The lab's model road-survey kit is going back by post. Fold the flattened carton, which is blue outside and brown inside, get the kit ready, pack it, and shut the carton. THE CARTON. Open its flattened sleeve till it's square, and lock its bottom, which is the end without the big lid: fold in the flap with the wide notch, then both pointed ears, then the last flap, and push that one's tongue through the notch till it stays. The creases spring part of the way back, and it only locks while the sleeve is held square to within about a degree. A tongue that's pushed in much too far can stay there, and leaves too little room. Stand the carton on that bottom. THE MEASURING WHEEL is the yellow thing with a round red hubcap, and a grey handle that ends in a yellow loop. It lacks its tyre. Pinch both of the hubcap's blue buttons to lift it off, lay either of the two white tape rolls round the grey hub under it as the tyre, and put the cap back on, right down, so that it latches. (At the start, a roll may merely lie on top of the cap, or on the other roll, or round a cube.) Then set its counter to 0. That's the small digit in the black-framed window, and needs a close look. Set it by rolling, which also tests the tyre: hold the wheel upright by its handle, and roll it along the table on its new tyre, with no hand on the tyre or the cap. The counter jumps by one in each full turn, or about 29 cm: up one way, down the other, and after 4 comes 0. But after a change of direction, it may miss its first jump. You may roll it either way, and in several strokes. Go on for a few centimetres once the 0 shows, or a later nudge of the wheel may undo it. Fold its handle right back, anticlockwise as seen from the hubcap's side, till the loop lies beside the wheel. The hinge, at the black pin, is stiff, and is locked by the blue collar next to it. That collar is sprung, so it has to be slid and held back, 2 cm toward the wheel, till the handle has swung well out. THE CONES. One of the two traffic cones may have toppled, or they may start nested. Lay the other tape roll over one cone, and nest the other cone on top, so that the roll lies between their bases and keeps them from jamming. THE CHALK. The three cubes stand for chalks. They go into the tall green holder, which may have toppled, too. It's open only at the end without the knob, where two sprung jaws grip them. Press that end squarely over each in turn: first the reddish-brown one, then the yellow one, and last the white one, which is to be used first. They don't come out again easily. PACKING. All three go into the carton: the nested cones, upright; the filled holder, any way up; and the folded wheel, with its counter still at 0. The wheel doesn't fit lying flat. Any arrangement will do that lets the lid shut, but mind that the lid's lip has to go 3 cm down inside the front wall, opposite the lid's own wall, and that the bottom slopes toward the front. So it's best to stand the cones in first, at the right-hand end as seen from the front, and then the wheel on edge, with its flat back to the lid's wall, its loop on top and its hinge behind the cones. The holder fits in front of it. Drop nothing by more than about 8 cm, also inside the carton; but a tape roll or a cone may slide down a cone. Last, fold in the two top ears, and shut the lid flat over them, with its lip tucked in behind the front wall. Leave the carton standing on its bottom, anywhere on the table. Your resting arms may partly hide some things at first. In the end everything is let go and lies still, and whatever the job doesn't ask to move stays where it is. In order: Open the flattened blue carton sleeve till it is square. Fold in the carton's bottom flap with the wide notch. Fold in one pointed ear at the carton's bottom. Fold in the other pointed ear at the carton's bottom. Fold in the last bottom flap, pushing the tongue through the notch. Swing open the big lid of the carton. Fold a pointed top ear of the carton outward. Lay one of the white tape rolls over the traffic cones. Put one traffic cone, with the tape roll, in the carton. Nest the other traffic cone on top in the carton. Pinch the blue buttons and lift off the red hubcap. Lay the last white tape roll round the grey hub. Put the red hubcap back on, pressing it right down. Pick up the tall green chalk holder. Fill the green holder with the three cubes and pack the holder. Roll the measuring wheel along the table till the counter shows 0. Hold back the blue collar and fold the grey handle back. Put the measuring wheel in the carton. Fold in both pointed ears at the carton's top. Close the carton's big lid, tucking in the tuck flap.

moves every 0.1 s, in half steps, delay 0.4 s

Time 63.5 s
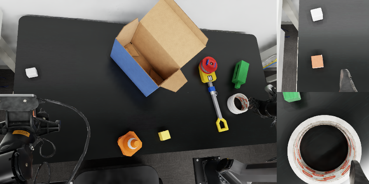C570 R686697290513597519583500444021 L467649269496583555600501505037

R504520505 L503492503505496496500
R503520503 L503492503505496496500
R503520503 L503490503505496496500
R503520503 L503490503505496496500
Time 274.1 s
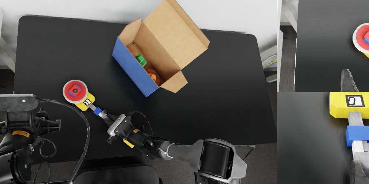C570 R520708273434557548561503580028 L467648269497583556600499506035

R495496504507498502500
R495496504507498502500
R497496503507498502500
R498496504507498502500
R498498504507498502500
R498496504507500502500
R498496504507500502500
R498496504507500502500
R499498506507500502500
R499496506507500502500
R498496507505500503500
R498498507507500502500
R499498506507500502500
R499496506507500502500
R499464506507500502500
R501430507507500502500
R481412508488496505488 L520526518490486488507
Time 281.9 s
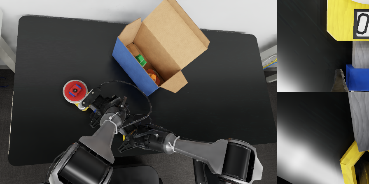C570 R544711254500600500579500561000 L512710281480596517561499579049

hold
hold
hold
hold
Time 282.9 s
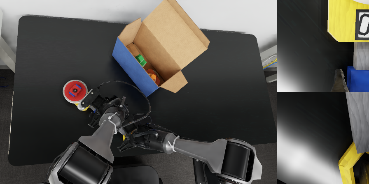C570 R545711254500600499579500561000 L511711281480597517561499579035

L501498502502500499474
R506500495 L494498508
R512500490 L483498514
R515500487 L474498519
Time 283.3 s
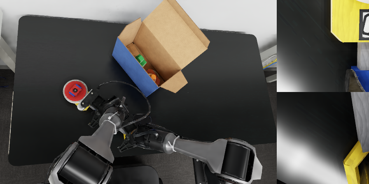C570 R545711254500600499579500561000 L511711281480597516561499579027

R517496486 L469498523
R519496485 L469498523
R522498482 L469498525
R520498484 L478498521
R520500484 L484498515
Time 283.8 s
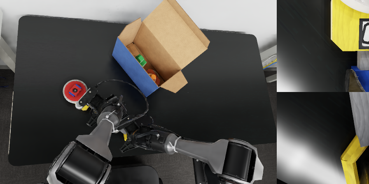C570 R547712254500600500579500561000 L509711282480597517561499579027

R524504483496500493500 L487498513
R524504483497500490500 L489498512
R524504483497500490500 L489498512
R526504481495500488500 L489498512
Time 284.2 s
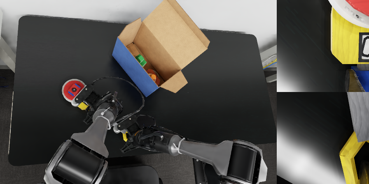C570 R546711254495600502579503561000 L506711284481597517561498579027

R526504481495500488500 L490498510
R526504481495500488500 L490498510
R526504481495500488500 L492498512
R529506482495500488500 L492498509
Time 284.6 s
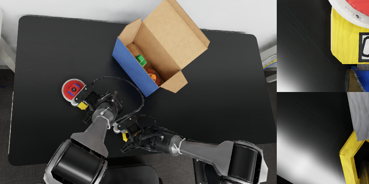C570 R546710254494600502579504561000 L506711284481597517561498579027

R530506480494500487500 L494498508
R530506480494500487500 L494498508
R530506480494500487500 L495498509
R530506480494500487500 L494498508
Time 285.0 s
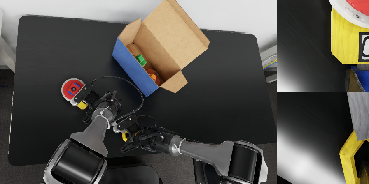C570 R545710254493600502579504561000 L506711285481597517561499579027

R530506480494500487500 L494498508
R530506480494500487500 L494498508
R529504482495500488500 L494498508
R526504484495500488500 L494498508
R524506485497500490500 L494498508
R523508487497500490500 L494498508
R523508487497500490500 L494498508
R523508487497500490500 L494498508
R524508488497500490500 L494498508
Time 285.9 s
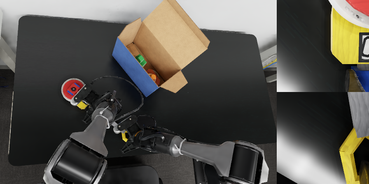C570 R545710254493600502579504561000 L506711285481597516561499579027

R524508488497500490500 L495498509
R524508488497500490500 L494498508
R524508488497500490500 L494498508
R524508488497500490500 L494498508
R522508489497500490500 L494498508
R537508514497500490500 L495498507
R551508541497500490500 L497498505
R563508562497500490500 L499500506
R571510574497500490500 L501500502
R547510570498500491500 L490500488500508503490
R526510567498502491500 L477502475498510504490
R509510562496502493500 L465504464497512505490
R498510567498504494500 L456504453494512508490
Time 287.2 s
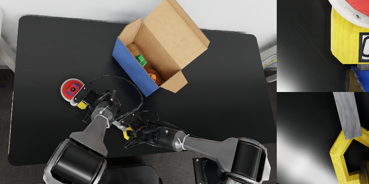C570 R549709259494600502579504562000 L506711285481597517558497582027

R488510574 L448504447492512509490
R485510582 L444504438489512512490
R490510570 L456504446489512512490
R496508555507502502500 L467504457489514512490
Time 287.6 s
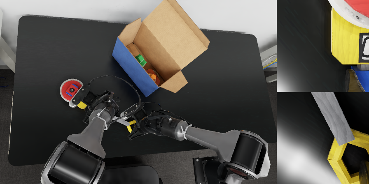C570 R552709266498600499579502562000 L505710285484597520556492582027

R500508541507502502500 L476504465489514512490
R500508538505502503500 L479504468489512512490
R500508538505502503500 L479504468489512512490
R500508538507502502500 L479504468489512512490
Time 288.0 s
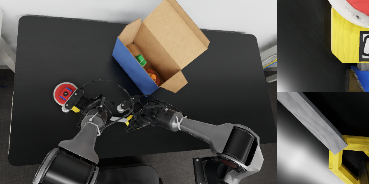C570 R550710272499600498579502562000 L500710282485597521556491582027

R500508538507502502500 L479502468489512512490
R500508538507502502500 L479504468489512512490
R500508538507502502500 L479504468489512512490
R500508538507502502500 L479504468489512512490
R500508538507502502500 L479502468489512512490
R500508538507502502500 L479504468487512513490
R502508537505502503500 L482502471489512512490
R502506537505502503500 L481502474489512512490
R501506536505502503500 L481502474489512512490
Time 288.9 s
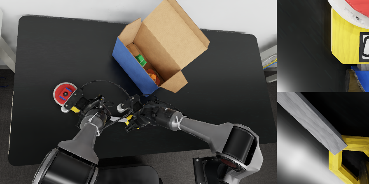C570 R550710272500600497579502562000 L500710281485596521556491582027

R502506534507502502500 L484502474489512512490
R501506533507502502500 L483502476490510510490
R501506533505502503500 L483502476490510510490
R501506533505502503500 L483502476490510510490
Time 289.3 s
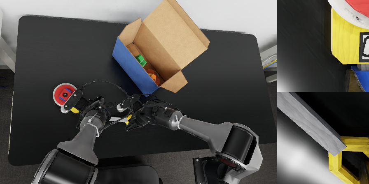C570 R550710272500600497579502562000 L500710281485597521556491582027

R501506533507502502500 L483502476490510510490
R501506533507502502500 L483502476490510510490
R503506532505502503500 L484502477490510510490
R503506532505502503500 L488502482492508509490
R503506532505502503500 L489502486494506508490
R504506530507502502500 L490502488494506508490
R504506530507502502500 L490502488494506508490
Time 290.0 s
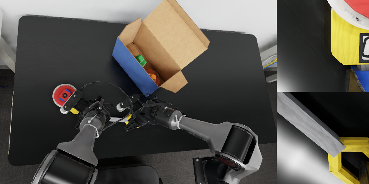C570 R550710273499600498578502562000 L499710279484597520558492581027

R504506530505504503500 L490502488494506508490
R504506530505502503500 L490502488495504507490
R504506530505502503500 L490502490495504507490
R504504530505502503500 L491502492495504507490
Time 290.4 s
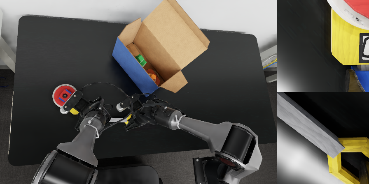C570 R550710273499600498578502562000 L499710279484597520559493581027

R506504529507502502500 L491502492497504505490
R506504529507502502500 L491502492497504505490
R506504529504502502500 L491502492497502505490
R506504529504502502500 L491502492497502505490
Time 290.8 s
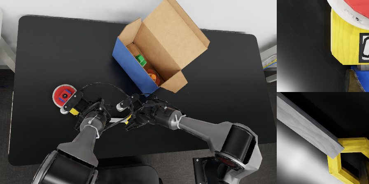C570 R550710273499600498578502562000 L499710279483597519559494580027

R506504529507502502500 L491502492497502505490
R506504529507502502500 L491502492495502504490
R506506529504502502500 L491504492495502504490
R506504529504502502500 L491502492497502505490
R506504529507502502500 L491502492497500505490
R506504529507502502500 L491502492
R491504536505502503500 L492502484497512505490
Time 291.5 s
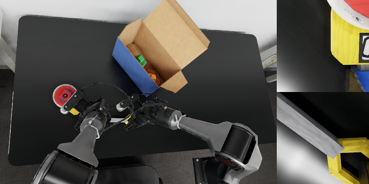C570 R550710273499600498578502562000 L499710279483597520560494580027

R477502542505502503500 L490502475497524505490
R464500548505502503500 L490500469497534505490
R458500550505502503500 L496498473498540504490
R451498548507524505500 L500496474500542503490
R453496544505546503500 L500496472500540500490
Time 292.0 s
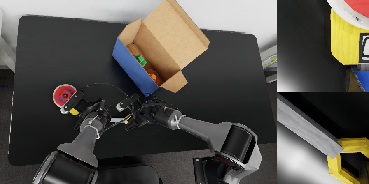C570 R549710273499600498578502562000 L499710278483597520561495579027

R450496543505562503500 L502496470500540500490
R443494547508568506500 L503494472502540499490
R437492552509570511500 L505496483503540497490
R435490556513570515500 L506496492505540496490
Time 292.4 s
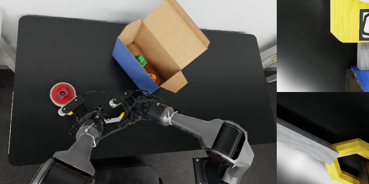C570 R543710276500600497581502558000 L497710272484596521576498565027

R434488562512570518500 L509498498503540495490
R432486566515570521500 L510498500503540495490
R433486573515570521500 L515498506505540493490
R437486578515572524500 L522496511505540493490
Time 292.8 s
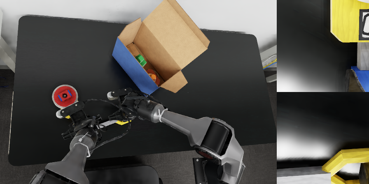C570 R538711277505600494596497527000 L494710267486596522587501549027

R437484580515572524500 L527496514505542493490
R436484586516572526500 L531496516504542492490
R435484584517550527500 L533496515505536491490
R435482582520530530500 L534496516505532491490
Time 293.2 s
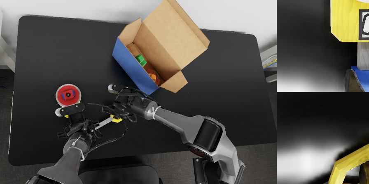C570 R533711279504600495599496491000 L492710266490597524595502530027

R438482576521512532500 L534496516507526489490
R436482573521506532500 L532496517507524489490
R433480576522504533500 L532496517507524489490
R428480577522504536500 L532496517507524489490
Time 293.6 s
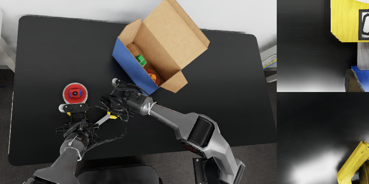C570 R529712283502600495591496459000 L493710266494597524599503509027

R410478579526504541500 L532496517508516491490
R392476580525504544500 L531494519508508491490
R383474575525502544500 L531496519510506490490
R376474570525502547500 L531496519510506490490
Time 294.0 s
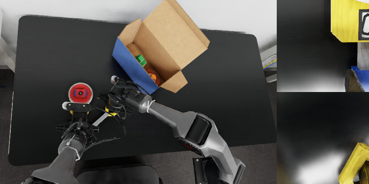C570 R526712286499600497590499457000 L494710266498597523600503496027

R399474557523502541500 L531496519510502490490
R425476544518502532500 L532494520510500490490
R439476537516502529500 L532494520510498490490
R444476536514502527500 L532494520510498490490
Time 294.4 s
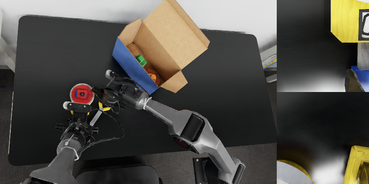C570 R517712292489599502589511456000 L493710266499597522600503491027

R485480523511502517500 L532494520510498490490
R524482511507502505500 L532494520510498490490
R520484512505502506500 L532494520510498490490
R507482518506502508500 L525494521510496490490
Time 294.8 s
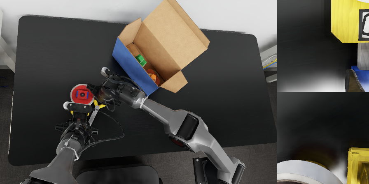C570 R513712294485599505589516457000 L493710265499598522599503489027

R492482525508502509500 L515494521508490491490
R486482527509500511500 L511494520508490491490
R483482527509500511500 L509494521508488491490
R483482527510500512500 L509494521506490492490
